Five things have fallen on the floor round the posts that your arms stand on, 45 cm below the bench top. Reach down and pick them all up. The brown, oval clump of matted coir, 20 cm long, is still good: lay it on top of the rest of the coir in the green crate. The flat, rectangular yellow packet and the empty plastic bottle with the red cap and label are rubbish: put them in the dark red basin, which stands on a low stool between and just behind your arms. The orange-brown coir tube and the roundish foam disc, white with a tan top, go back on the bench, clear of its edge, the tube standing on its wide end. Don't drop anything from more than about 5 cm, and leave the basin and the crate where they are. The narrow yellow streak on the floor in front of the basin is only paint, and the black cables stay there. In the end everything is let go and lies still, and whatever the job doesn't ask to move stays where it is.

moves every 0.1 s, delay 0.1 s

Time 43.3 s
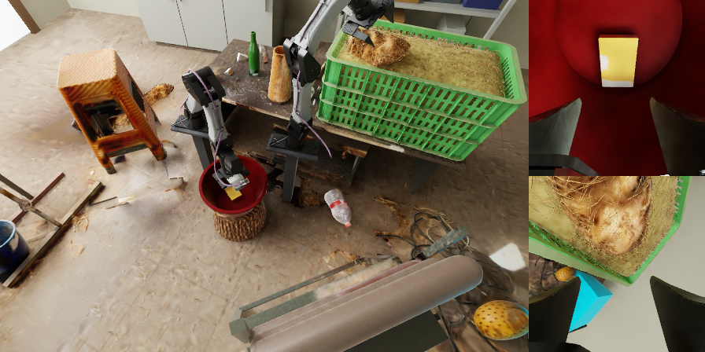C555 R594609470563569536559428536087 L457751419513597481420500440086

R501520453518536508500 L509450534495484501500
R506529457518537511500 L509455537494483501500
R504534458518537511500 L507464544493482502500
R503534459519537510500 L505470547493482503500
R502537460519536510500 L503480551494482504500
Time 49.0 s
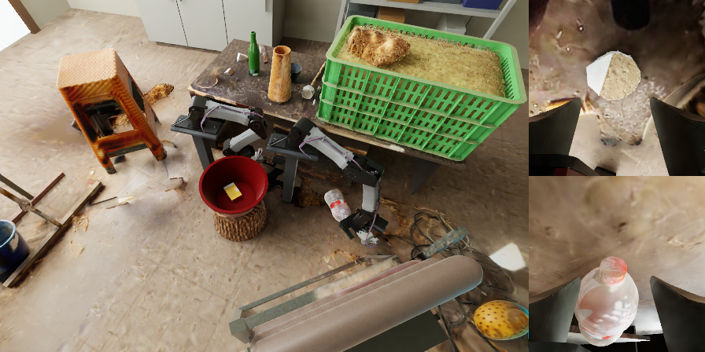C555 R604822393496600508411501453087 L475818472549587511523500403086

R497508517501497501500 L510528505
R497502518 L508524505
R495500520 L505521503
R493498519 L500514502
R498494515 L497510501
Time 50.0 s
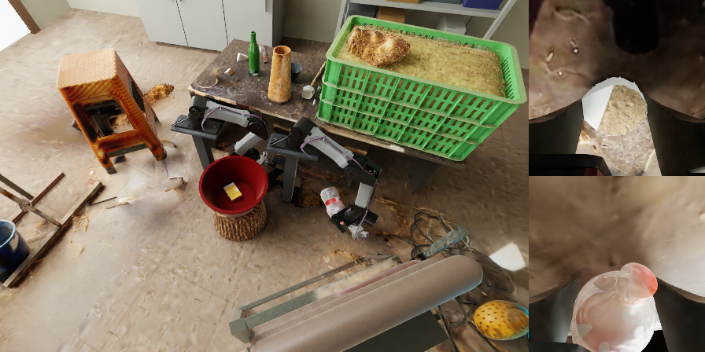C555 R596828404492599510413498452087 L481826474549586512525500403072

R518485493498499497500 L492505499500501502485
R518485494498499497500 L492505499500501502485
R518485494498499497500 L492505499500501502485
R516487494499499497500 L492505499
R510492496 L492505499
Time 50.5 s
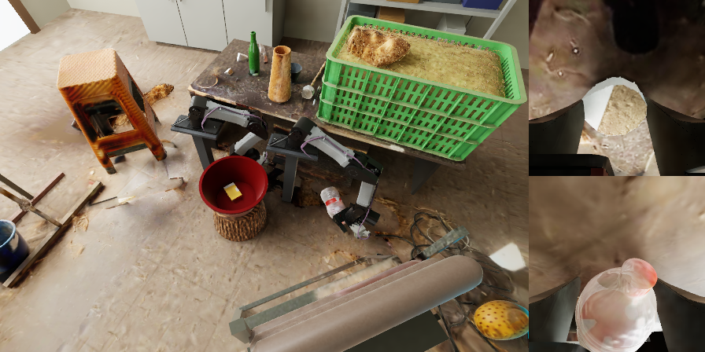C555 R600825403494599509413499451087 L481826474549586512525500403070

R501498500500500500483 L492505499
R496502503501500501483 L492505499
R495502503501500501490 L492505499
R496502502 L492505499
R497502502 L492505499
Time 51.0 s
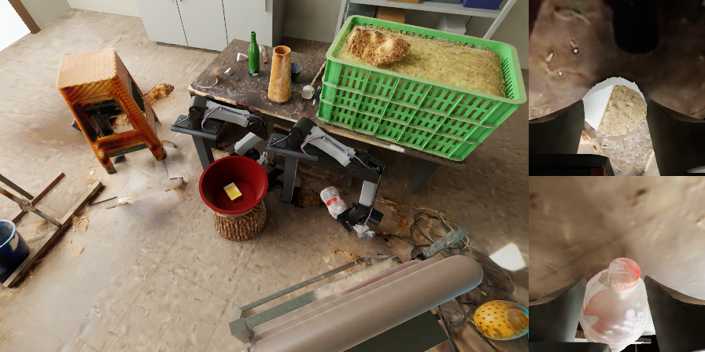C555 R602824402495600508413500451072 L481826474549586512525500403070

R497502502 L492505499
R497502502 L491505499
R498502502 L492505499
R497502502 L491505499
R497502502 L492505499
R498502502 L491505499
R498502502 L492504499
R498502502 L492504499
R498502501 L491505499
R498502501 L492505499
R498502501 L492504500
R498502501 L491505499
R498502501 L491505499
R498502501 L492504499
R498502501 L491505499
R498502501 L492504499
R498502501 L492505499
R498501500 L492505499
R498501500 L492504499
R498501500 L492504499
L491505500
L492505500
L492505499
L492504499
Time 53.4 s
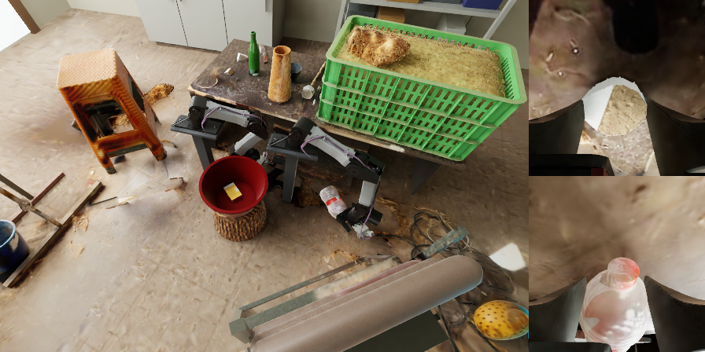C555 R601824402495599509413500451071 L481826474549586512525500403070

L492504499
R501500499500499500516 L492505499
R501500499500498500516 L492505499
R502499500499497499510 L492504499
R503497501499496499500 L491505499
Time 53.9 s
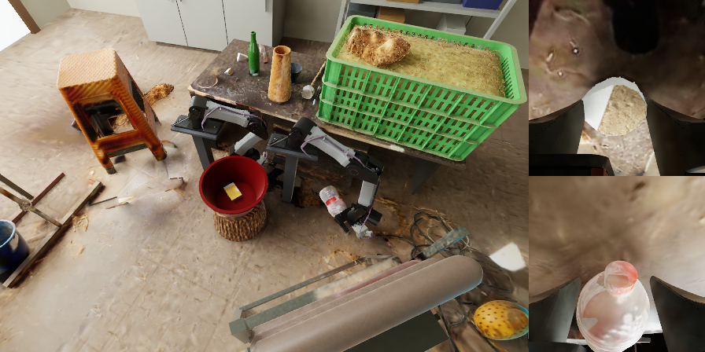C555 R601825403494599509413500451086 L481826474549586512525500403070

R501497505500497499500 L492505499
R499497509 L491505499
R500496508 L492504500
R502494507 L492504499
R505493505 L491505499
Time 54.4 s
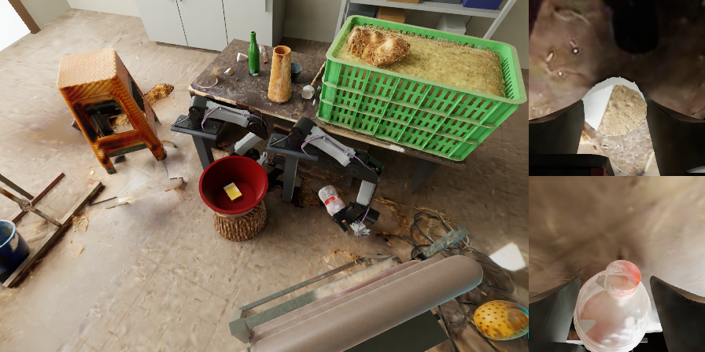C555 R598826406494599510414499449086 L481826474549586512525500403070

R505493505 L492505500
R507492505 L492504499
R509491504 L492504499
R511490502 L492504499
R514489499 L492504499
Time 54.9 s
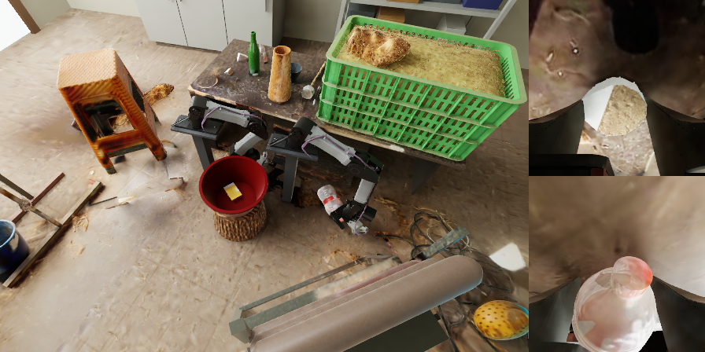C555 R595827409492599510415498448086 L481826474549586512525500403070

R516488496498500497500 L492504499
R517488495498500497500 L492504499
R516488494498500497500 L492505500
R517488494498501497500 L492504499
R517489493498501497500 L492504499
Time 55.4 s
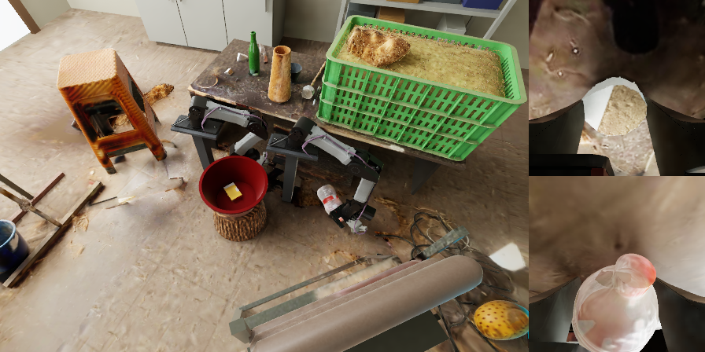C555 R595826410492599510415498448086 L481826474549586512525500403070

R514492494498500497500 L491505499
R508495496 L492504499
L492504500
R496501502 L492504499
R497502502 L492505499
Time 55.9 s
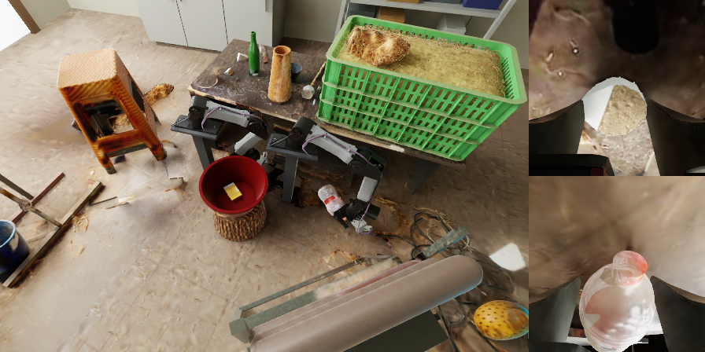C555 R599824408495600508415500448087 L481826474549586512524500403070

R498501501 L492504499
R498501501 L492504499
R499501501 L492504499
R499501501 L492504499
L492504499
L492504500
L492505500
L492504499
L492504499
L492504499
L492504499
L492504500
R498501501 L492504500
R496501502 L492504499
R495501504 L492505499
R494501505 L493505500
R495500504 L492504500
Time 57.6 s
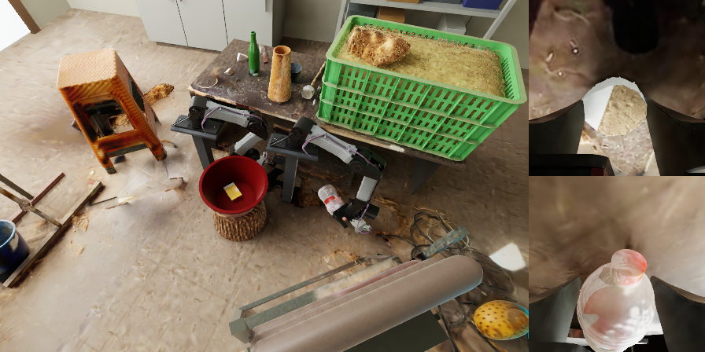C555 R599824409495600508415500447087 L481826474549586512524500403070

R498500502 L492504499
R498499501 L492504499
L492504499
R499499501501501500495 L492504500
R500499500500501500495 L492504499
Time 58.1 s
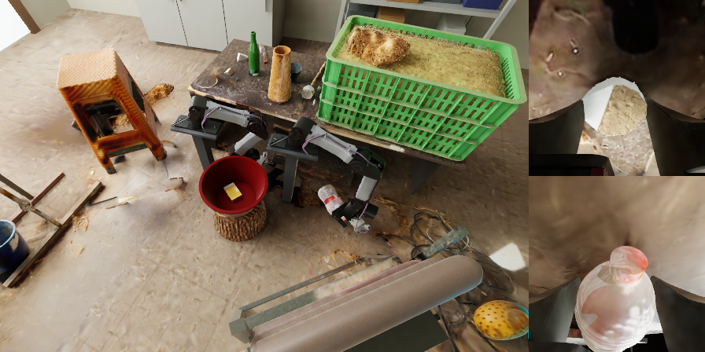C555 R598824410495599509415500447086 L481826474549586512524500403070

R501499500500501500490 L492504499
R501499499500501500495 L492504499
R501499499500500500490 L493504499
R501499499500500500495 L492504500
R501499499500500500495 L492504499
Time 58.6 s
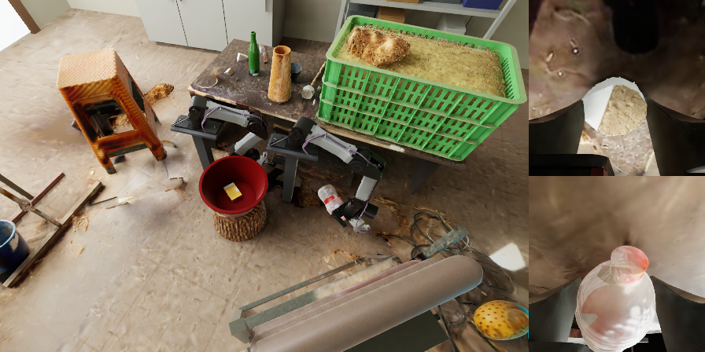C555 R598824410495599509415500448084 L481826474549586512524500403070

R501499499500500500495 L492505499
R501499499500500500505 L493504500
R502499499 L492504500
R502499499 L492504499
R502499499 L492504499
R502499499 L492504500
R502500499 L492504500
R502500499 L492504499
R502500499 L492504499
R502499499 L492504500
R502500499 L492504500
R502500499 L492504499
R502499499 L493504499
L493504499
L493504500
R501497499 L486494498
R501495499 L479484496
R501489499 L470467493
R498485500 L471455492500502501490
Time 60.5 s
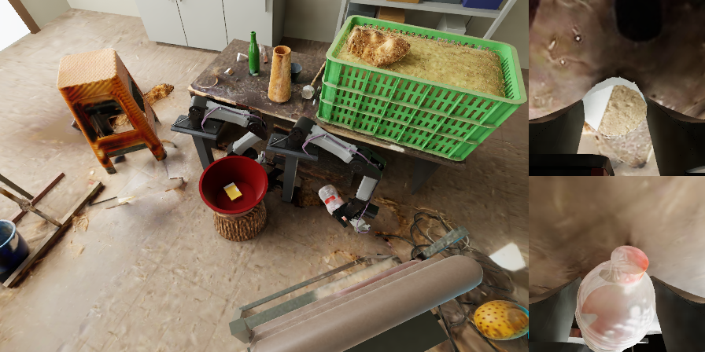C555 R599823409495600508415500448084 L472822474546588512524501403070

R496483502 L488448494500510501490
R495483503 L504448497499518501490
R494486503 L521457501498520503490
R495489502 L529465504497520506490
R495494502 L533471503497517507490
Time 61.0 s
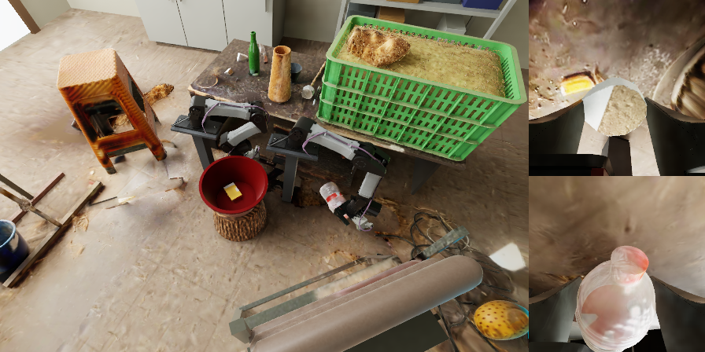C555 R599816409495600508415500448084 L465806474535594505510502400070

R495498502 L535472502497515506490
R494500503 L530467501498511507490
R494500503 L528462501500508507490
R494500503 L526449501502505505490
R495500502 L521439501504503504490
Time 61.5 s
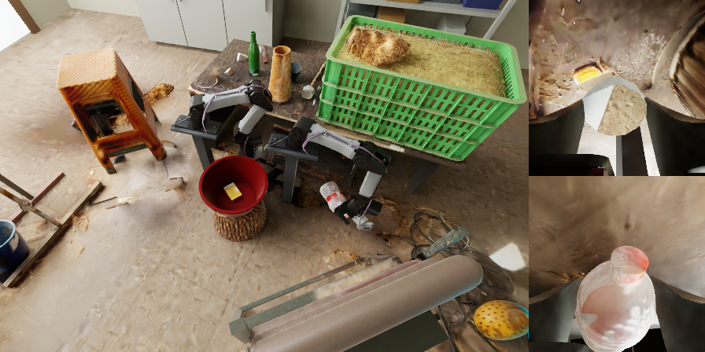C555 R599815409495599508415500448084 L469796474517599499498499400070

R497500502 L509432502506499503490
L504431502507497501490
L500432503508494499490
L500433503509492496490
L501434504509490494490
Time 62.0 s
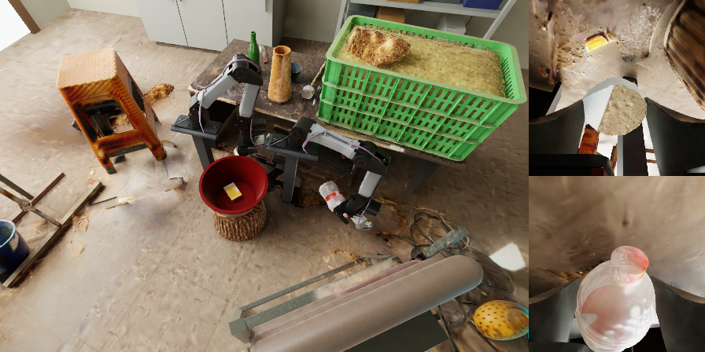C555 R598815410494599509415500448084 L466766475505600505499505400070

L503436505508488492490
L507437508508487491490
L508437510508486490490
L509436516507484489490
L509436522507481488490
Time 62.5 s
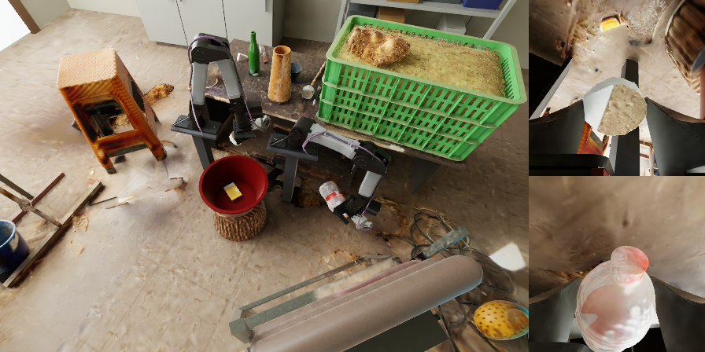C555 R598815409494599509415500448084 L464739477508599514513513402070

L507438529506479487490
L510438534506479486490
L508439540506479485490
L504441543506479486490
L499445547507480487490
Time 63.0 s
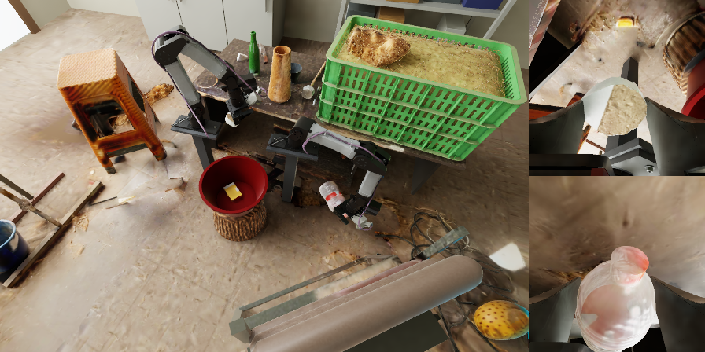C555 R598815409494599509415500448084 L460716490512597521543514411070

L496447550507482488490
L493452555507483488490
L491456557507484488490
L488463558506486488490
L487467559506487488490
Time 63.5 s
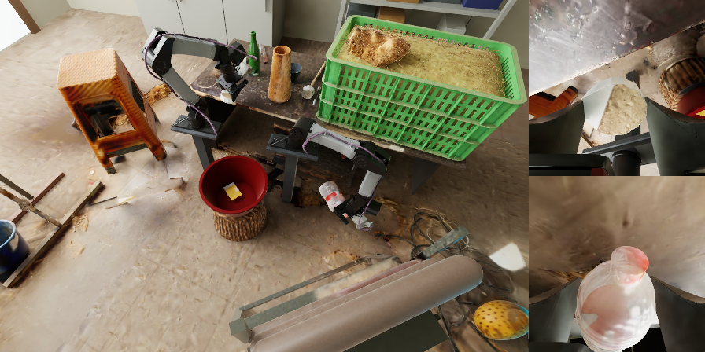C555 R598815409494599509415500448084 L454700512514594532570513430070

L487474561506488488490
L488481563505488488490
L487490562505489488490
L486496562505489487490
L489509553505492488490
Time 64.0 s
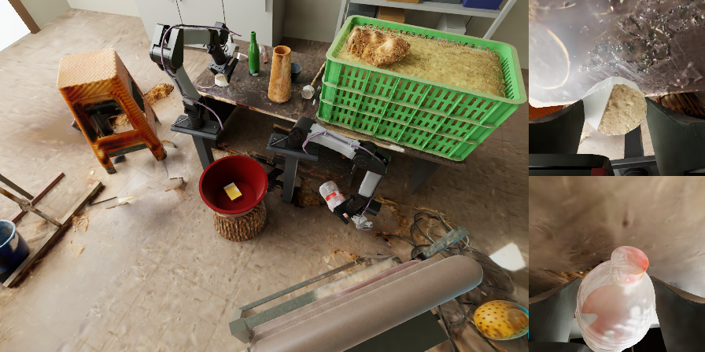C555 R598815409494599509415500448084 L444697538516590540587506451070

L493520546504494489490
L500528526502498492490
L503534508500501495490
L505532496499502497490
L504528494499502498490
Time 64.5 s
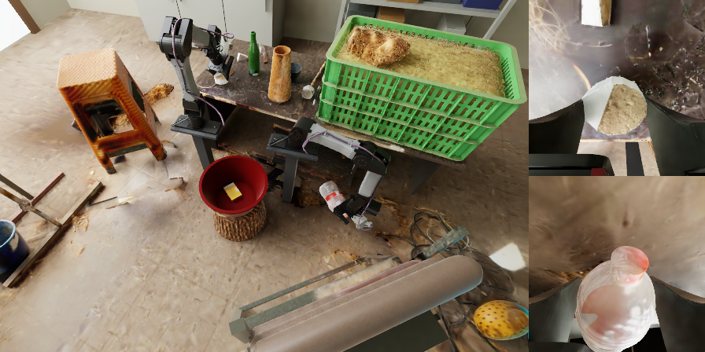C555 R598815409494599509415500448084 L442708551520587546590501457070

L503515496
L503506497
L504500499
L504500500
L504500500
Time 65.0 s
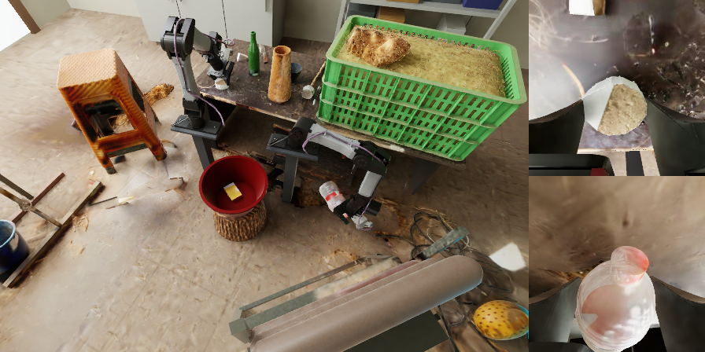C555 R598815409494599509415500448084 L442713550521587545590501457070

L503500499
L502500499
hold
hold
hold
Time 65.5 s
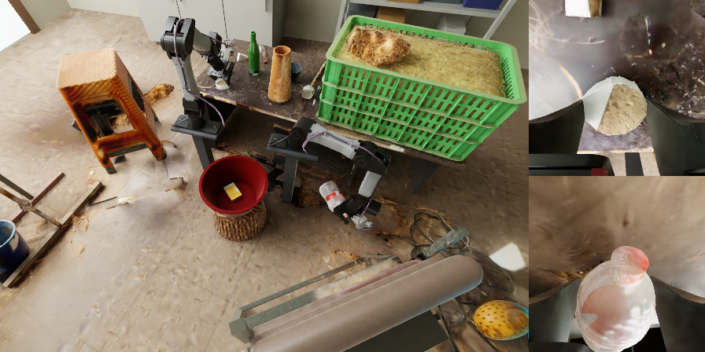C555 R598815409494599509415500448084 L442713549522587545590500456070

hold
R499488500
R499475500 L500500500
R503457496499498499500 L500500500500500500517
R508445492498496497500 L500500500500500500517
R510431487497490496500 L500500500500500500513
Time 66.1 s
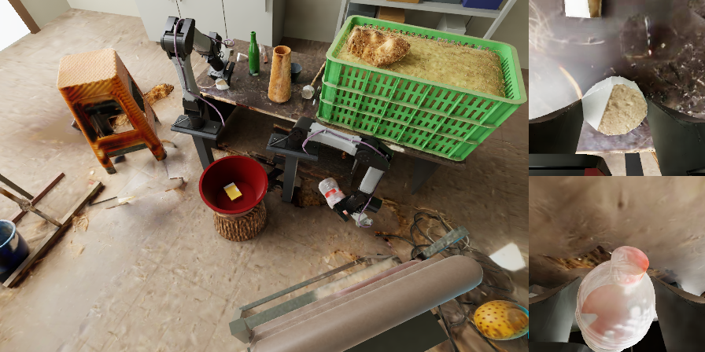C555 R597803410494599509415499447084 L442713549523587545590500456085

R507422484497485495500
R505416482496479495500 L499488499
R503413480495475494500 L499476498
R502413479494472494500 L498460499
R500413480493471493500 L498444507506500498500
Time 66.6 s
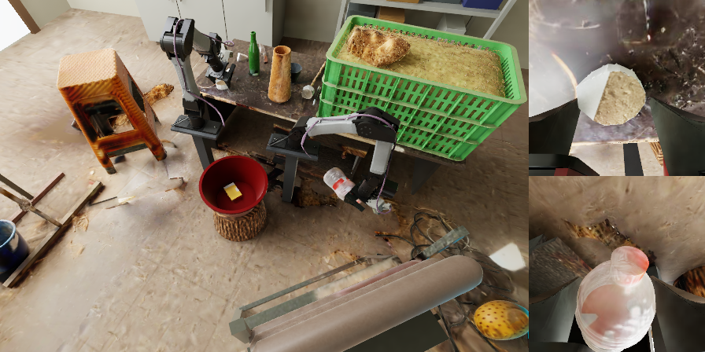C555 R601770406501600505427504432084 L441713545521589539590498456085

R500414483492471493500 L494440506508500498500
R500414486492471493500 L489444501507499498500
R500414491492472492500 L488453498506500499500
R501414496492472491500 L489458499506500499500
R499414502492473491500 L494469503506500499500
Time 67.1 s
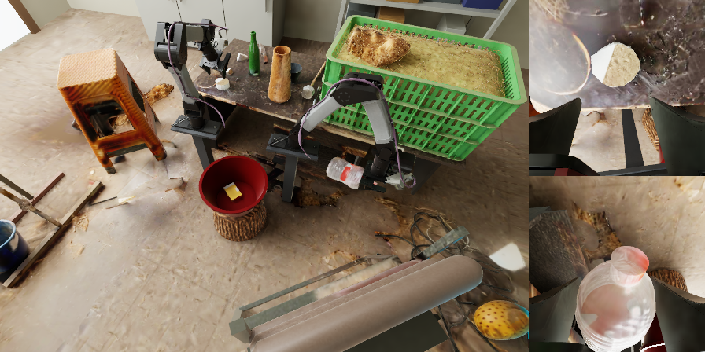C555 R603727401514599498457505410084 L437695541522589541590498456085

R500415508492473490500 L498478507505500499500
R501414511491473488500 L500485508504500499500
R504411512491473486500 L500487507503500499500
R504408516491473484500 L500487507504500499500
R503408519491473483500 L499487507504500499500
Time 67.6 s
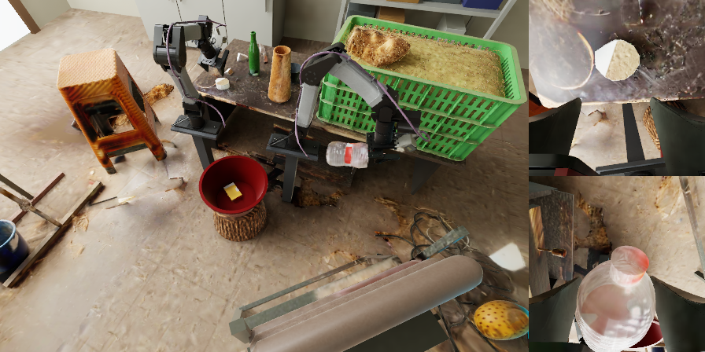C555 R599691408528596495488498401084 L437692541522588542590499455085

R499410524491473482500 L500489506503500499500
R497411527491473482500 L500492504
R493413532491473482500 L500496502
R492414535491472481500
R488418540491471481500
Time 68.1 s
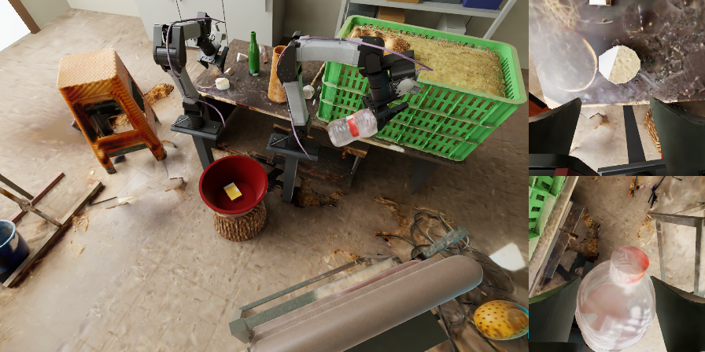C555 R594654420551586498520486403084 L437689542523586545590499455085

R486420544491471481500
R481426550493470481500
R478430554495469482500
R471441560499468485500
R468450565502467487500
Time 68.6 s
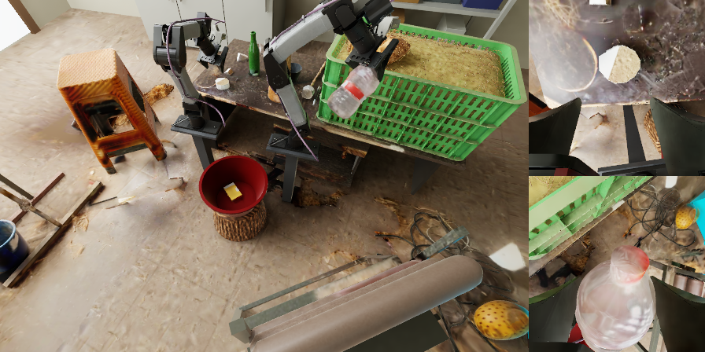C555 R583623444569570520554469422084 L437689542523586544589499455085

R464467565506469494500
R462478562510474500500
R457489557512479507500
R453494555513481512500
R446498548513484517500
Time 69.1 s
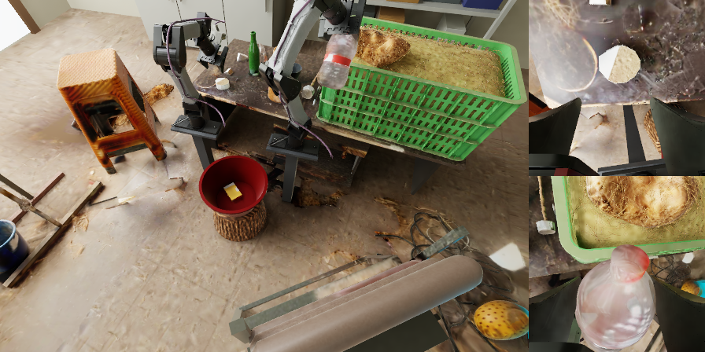C555 R563613470552562559585474453084 L437689542523586545589499455085

R440499544512485521500
R434499537509484522500
R430499532507483521500
R426503523504478516500
R424508517501475511500
